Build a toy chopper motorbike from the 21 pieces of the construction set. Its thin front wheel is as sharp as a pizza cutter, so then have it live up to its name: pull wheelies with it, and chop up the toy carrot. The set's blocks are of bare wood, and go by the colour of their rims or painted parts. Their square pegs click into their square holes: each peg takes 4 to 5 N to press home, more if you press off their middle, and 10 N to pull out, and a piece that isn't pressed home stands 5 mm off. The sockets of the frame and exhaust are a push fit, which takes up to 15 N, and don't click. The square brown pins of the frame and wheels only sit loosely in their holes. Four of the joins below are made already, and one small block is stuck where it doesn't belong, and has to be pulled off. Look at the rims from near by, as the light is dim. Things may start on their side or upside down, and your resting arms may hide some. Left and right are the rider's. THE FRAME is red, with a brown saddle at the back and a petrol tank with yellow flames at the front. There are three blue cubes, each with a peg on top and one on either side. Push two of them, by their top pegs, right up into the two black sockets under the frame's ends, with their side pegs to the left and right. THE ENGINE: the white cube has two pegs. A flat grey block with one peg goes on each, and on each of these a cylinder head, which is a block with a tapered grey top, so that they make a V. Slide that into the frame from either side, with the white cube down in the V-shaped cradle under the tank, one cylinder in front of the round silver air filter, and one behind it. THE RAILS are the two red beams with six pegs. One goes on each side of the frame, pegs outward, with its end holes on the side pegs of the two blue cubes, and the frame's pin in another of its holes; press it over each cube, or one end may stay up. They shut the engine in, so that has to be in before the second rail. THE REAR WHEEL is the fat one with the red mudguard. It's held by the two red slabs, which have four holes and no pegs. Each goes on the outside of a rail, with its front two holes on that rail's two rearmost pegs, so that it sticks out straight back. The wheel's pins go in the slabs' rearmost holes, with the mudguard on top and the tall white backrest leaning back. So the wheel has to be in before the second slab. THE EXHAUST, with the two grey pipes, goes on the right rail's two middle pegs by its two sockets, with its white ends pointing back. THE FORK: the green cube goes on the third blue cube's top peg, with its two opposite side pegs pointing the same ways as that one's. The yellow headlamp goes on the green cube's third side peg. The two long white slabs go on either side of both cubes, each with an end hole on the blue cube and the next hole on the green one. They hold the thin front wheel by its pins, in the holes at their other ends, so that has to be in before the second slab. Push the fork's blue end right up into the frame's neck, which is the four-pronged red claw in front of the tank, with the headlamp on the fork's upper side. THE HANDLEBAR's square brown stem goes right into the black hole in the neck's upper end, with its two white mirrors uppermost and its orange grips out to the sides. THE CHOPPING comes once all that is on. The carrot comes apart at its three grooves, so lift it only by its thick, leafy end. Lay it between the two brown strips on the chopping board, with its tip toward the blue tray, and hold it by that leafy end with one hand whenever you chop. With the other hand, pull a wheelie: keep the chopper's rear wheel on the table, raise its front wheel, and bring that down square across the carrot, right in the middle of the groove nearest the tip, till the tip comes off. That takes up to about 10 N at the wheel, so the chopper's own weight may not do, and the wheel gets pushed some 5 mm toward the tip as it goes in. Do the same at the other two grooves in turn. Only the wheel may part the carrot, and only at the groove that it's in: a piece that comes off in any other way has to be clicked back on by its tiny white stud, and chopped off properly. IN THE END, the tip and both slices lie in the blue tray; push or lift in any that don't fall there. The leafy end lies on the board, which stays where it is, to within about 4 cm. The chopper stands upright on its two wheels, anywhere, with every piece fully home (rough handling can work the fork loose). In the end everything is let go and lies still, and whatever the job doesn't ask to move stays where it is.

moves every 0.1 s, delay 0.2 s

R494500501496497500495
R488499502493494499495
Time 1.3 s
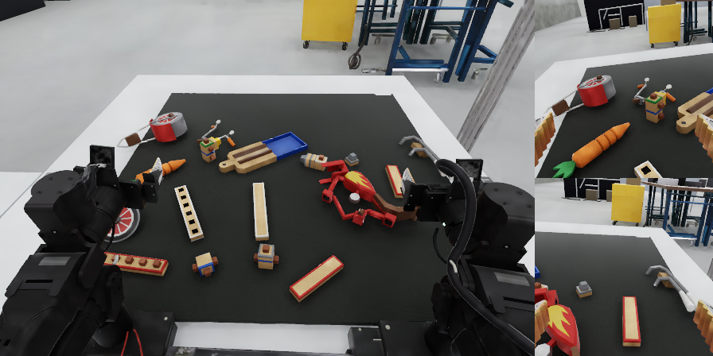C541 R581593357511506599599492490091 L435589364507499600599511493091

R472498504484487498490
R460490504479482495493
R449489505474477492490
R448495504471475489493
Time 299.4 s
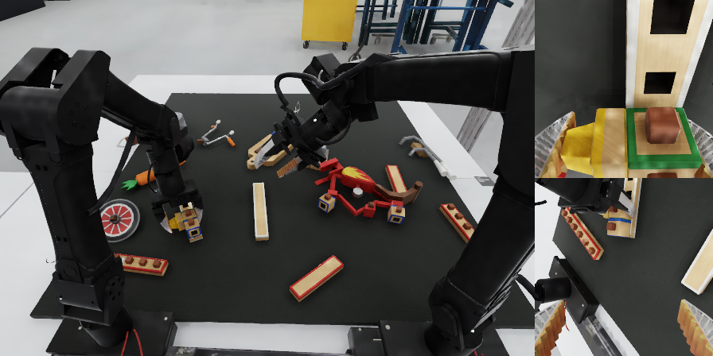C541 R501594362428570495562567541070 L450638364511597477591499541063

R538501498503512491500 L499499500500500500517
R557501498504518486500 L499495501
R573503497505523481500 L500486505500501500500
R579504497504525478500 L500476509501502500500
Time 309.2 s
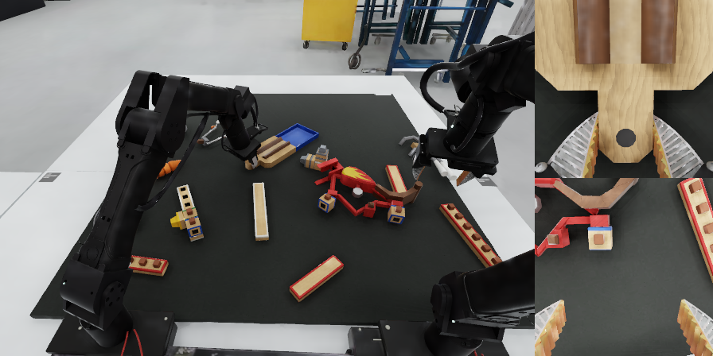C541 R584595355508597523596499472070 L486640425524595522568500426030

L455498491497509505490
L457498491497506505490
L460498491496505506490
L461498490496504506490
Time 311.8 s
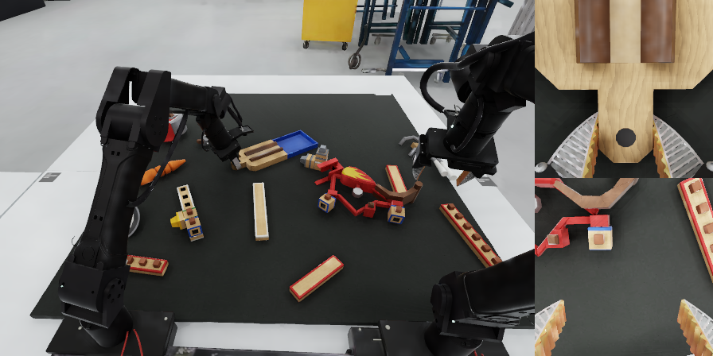C541 R584595355508597523596499472070 L475640424530594518551500414030

L456496487495497508490
L461496488496497508490
L461496488496497508490
L460496487496496508490
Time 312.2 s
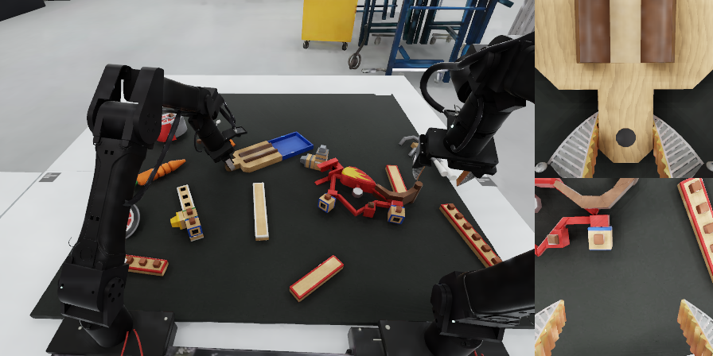C541 R584595355508597523596499472070 L471640423531593518550500413030

L459495487496496508490
L459495487496496508490
L461495488496496508490
L464495489496496508490
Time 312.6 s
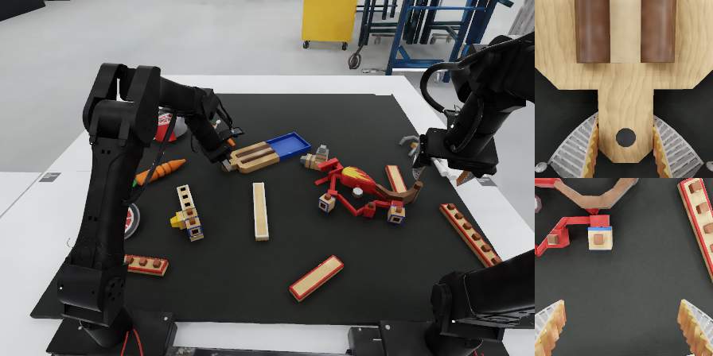C541 R584595355508597523596499472070 L469640422531593518549500413030

L466495490496496508490
L467495490496496508490
L467495490496496508490
L467495490496496508490
L467495490496496508490
L470495491496496508490
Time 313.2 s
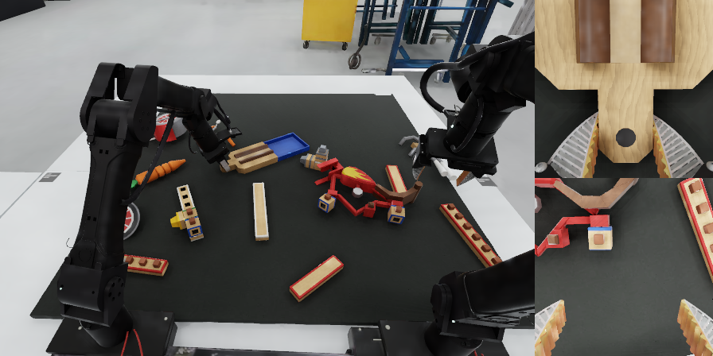C541 R584595355508597523596499472070 L467640422531594518549500413030

L477495492496496507490
L485495493497496507490
L489495493497497506490
L489495493497496506490
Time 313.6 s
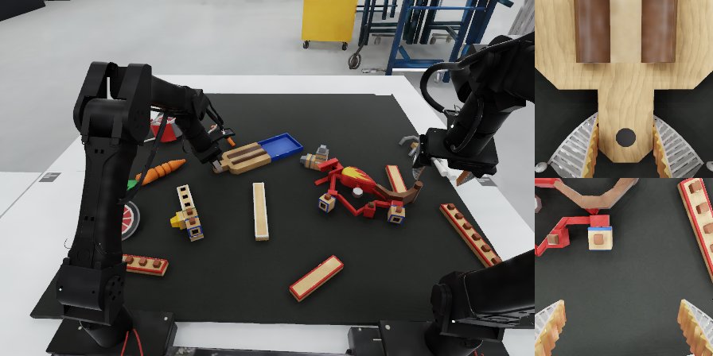C541 R584595355508597523596499472070 L462640421529594517550500413030

L489495493497496506490
L489495493497496506490
L489495493497497506490
L489495493497497506490
L489495493497497506490
L489495493497497506490
L489495494497497506490
L490495493497497506490
L490495494497497506490
L490495494497497506490
L490495494497497506490
L490495494497497506490
L490495494497497506490
L491495494497497505490
L494495497499498503490
L498496499
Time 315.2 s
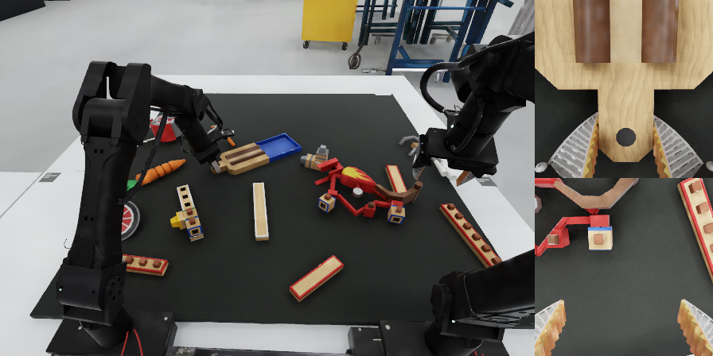C541 R584595355508597523596499472070 L461640420526595515550500414030

L500496501
L501496502
L502495503
L502495503
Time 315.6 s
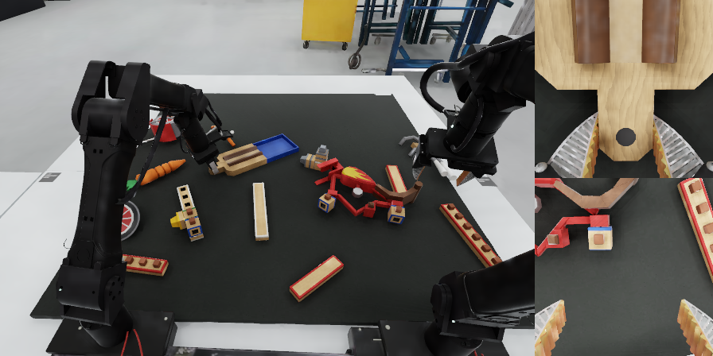C541 R584595355508597523596499472070 L459640419523596514551500414030

L502495503
L503496503
L507495505
L512495507502500497490
L516495509503500496490
L521495511503501496490
L520495511503501496490
L524495513503501495490
L527497514504501494490
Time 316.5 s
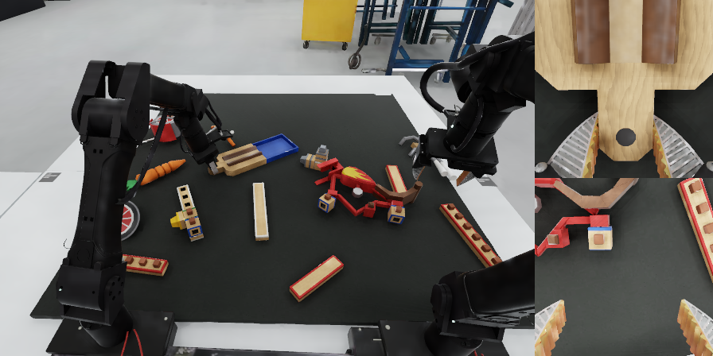C541 R584595355508597523596499472070 L459639419521597513552500414030

L529498515504502493490
L530500517505502492490
L532500518505502492490
L534501520506502491490
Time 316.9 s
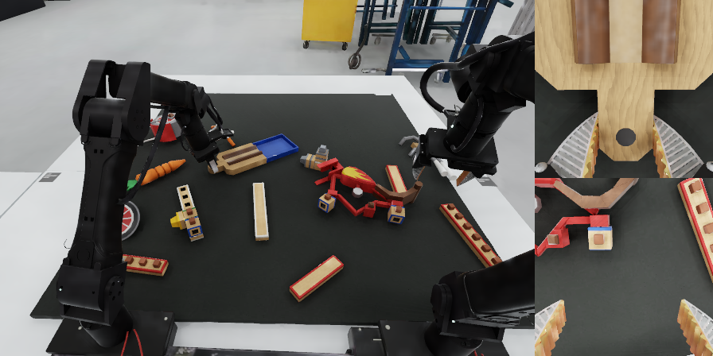C541 R584595355508597523596499472070 L459638419520597512552500415030

L535502520506502491490
L534502519506502490490
L533501519506502490490
L533501519506503490490
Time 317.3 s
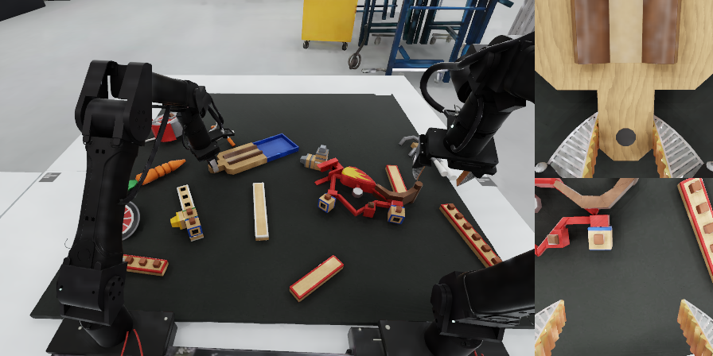C541 R584595355508597523596499472070 L460638419519597512552500415030

L533501519506503490490
L533501518506503490490
L533501518507503490490
L533501518507503490490
